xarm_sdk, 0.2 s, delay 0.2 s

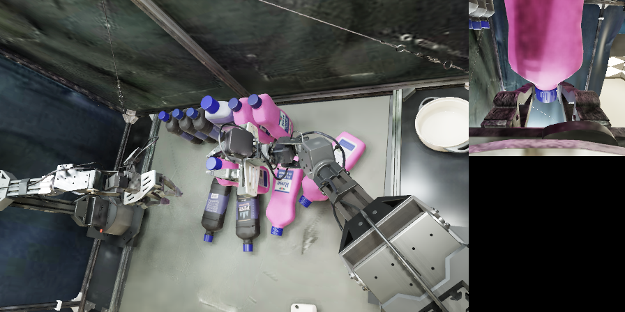R 142 -83 279, -12 99 5, -99 -12 -2, 30. L 74 122 161, 4 -26 -96, -39 88 -26, 53. Camera 0 -500 823, 24 54 -81, 16 -84 -51
right.set_servo_cartesian([142.0, -83.0, 279.3, -21.1, 87.2, 76.1])
right.set_gripper_position(461)
left.set_servo_cartesian([73.7, 121.9, 161.4, -165.1, -4.0, -157.2])
left.set_gripper_position(834)

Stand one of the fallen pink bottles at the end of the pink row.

right.set_servo_cartesian([162.9, -105.3, 284.7, -0.9, 85.4, 95.4])
right.set_gripper_position(0)
left.set_servo_cartesian([61.6, 111.2, 152.7, -165.9, 0.6, -160.5])
left.set_gripper_position(843)
